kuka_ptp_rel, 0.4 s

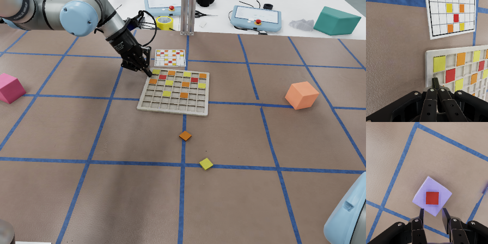R joints 42 -87 123 -127 -88 -73, 398 -601 108, 1 0 -100, 43 -90 0, 33. L joints -87 -130 -89 -54 58 8, 670 129 20, -4 -54 -84, -7 -83 55, 0. Camera 14 7 500, 67 -1 -75, 3 -100 3

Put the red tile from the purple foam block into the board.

R: PTP_REL {A1 1.17, A2 1.97, A3 0.03, A4 -1.83, A5 -0.39, A6 2.52}
R: GRIP(32.8)
L: GRIP(0.1)
